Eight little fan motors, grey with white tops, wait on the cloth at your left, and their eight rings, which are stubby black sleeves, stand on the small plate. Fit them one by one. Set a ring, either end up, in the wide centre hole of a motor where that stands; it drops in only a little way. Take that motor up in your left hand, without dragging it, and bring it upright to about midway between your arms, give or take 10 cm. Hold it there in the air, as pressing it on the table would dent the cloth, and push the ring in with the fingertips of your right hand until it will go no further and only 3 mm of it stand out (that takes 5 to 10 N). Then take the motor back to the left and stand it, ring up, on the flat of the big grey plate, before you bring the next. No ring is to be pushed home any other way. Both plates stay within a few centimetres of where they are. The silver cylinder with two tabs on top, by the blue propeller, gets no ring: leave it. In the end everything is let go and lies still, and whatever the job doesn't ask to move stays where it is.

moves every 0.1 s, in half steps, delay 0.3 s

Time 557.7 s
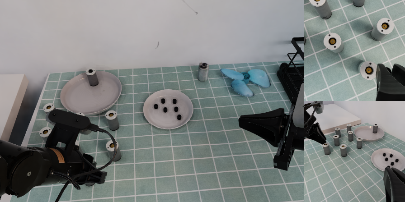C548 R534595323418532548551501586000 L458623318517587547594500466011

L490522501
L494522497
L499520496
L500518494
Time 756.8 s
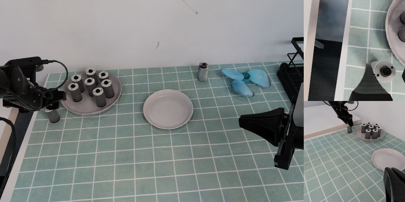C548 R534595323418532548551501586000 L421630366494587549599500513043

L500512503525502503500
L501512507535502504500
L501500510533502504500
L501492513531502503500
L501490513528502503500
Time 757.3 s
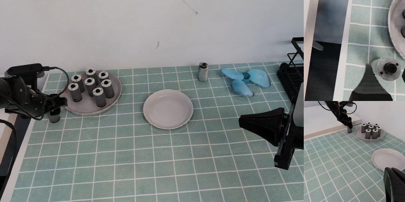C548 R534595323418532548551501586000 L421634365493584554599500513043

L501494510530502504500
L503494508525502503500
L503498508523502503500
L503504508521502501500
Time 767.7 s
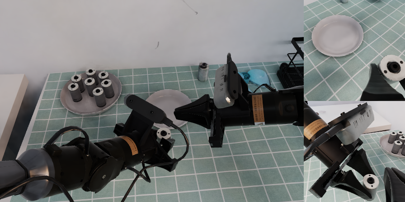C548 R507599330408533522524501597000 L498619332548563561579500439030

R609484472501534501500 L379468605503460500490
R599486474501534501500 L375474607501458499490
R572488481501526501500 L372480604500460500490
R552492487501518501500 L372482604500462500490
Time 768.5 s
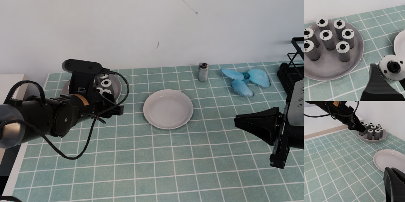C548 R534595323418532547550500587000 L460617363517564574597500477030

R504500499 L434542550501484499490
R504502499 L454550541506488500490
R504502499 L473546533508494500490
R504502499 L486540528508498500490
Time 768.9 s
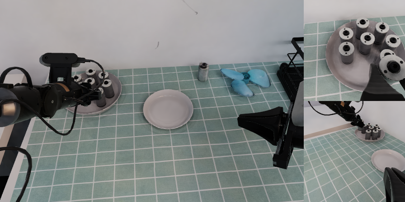C548 R534595323418532548550500587000 L446622372507567574600500490030

R504502499 L492524523510498499490
R504502499 L494512517507498499490
L496502513507498499490
L497498511506500500490
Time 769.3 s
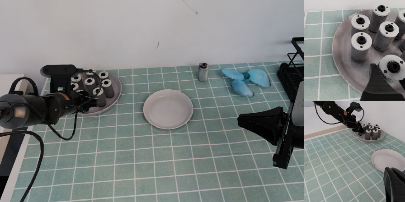C548 R534595323418532548550500586000 L441634375505567574600500494030

L499498510
L499500507
L500502506
L500504503
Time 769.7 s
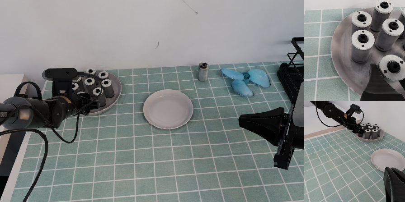C548 R534595323418532548551500586000 L441636376505565575600500494030

L500504503
hold
hold
hold
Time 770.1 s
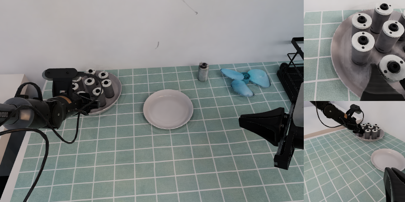C548 R534595323418532548551500586000 L441636377505564576600500494030

hold
L500502500500500500514
L500502500500500500509
L500502500500500500505
hold
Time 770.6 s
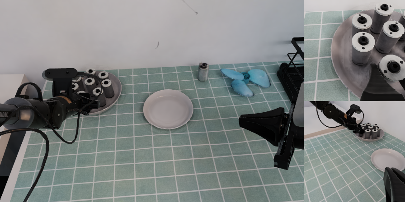C548 R534595323418532548551500586000 L441636377505564577600500494032

L500494503
L500494503
L500492503
L499486496
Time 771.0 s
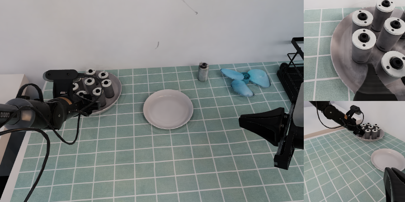C548 R534595323418532548551500586000 L441637377505565576600500494038

L499478490
L498460473
L498440462
L497422446
L497416435
L497422435
L497430441
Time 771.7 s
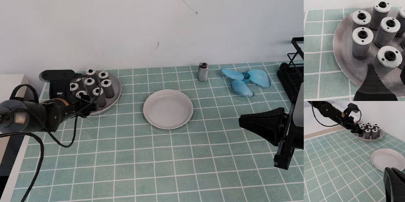C548 R534595323418532548551500586000 L441631371505564576600500494038

L497448455
L497460466
L498476479
L499484487
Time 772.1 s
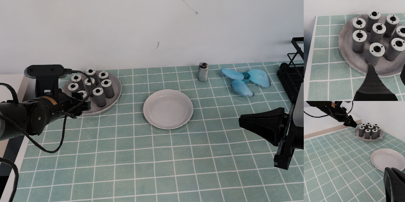C548 R534595323418532548551500586000 L441621363505564577600500494038

L499490493
L499490493
L499490493
L497490494
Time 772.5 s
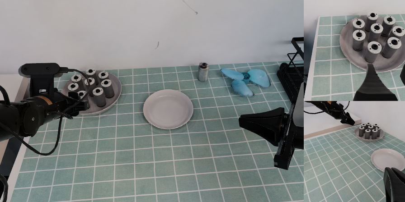C548 R534595323418532548551500586000 L440618361505564577600500494038

L497490494
L497490494
L497490494
L497490494
L497490494
L497490494
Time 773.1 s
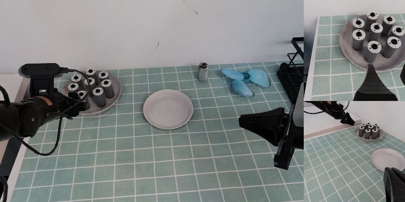C548 R534595323418532548551500586000 L441618360505564577600499494038

L497492497
L499494499
L499496499
L499496499
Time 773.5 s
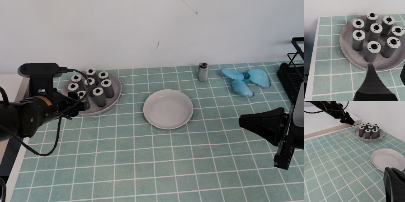C548 R534595323418532548551500586000 L440617360505564577600500494038

L499496499
L499496499
L499496499
L499496499
L499496499
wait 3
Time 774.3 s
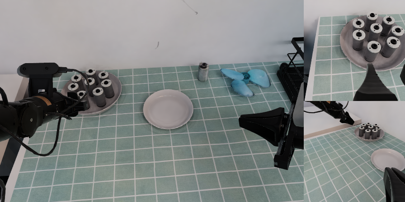C548 R534595323418532548551500586000 L440617360505564577600500494038

hold
hold
hold
hold
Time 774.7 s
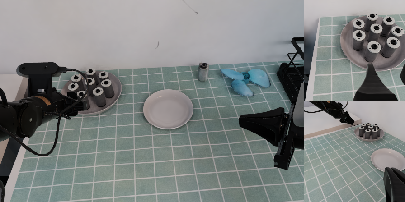C548 R534595323418532548551500586000 L440617360505564577600500494038

hold
hold
hold
hold
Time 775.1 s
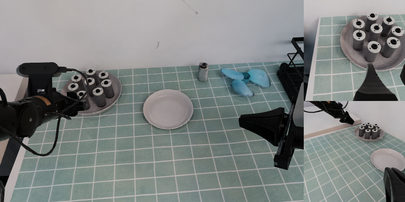C548 R534595323418532548551500586000 L440617360505564577600500494038

hold
hold
hold
hold
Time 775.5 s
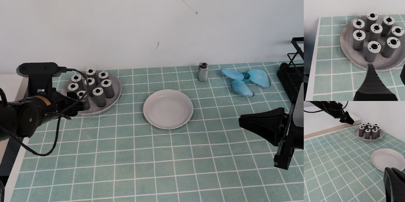C548 R534595323418532548551500586000 L440617360505564577600500494038

done
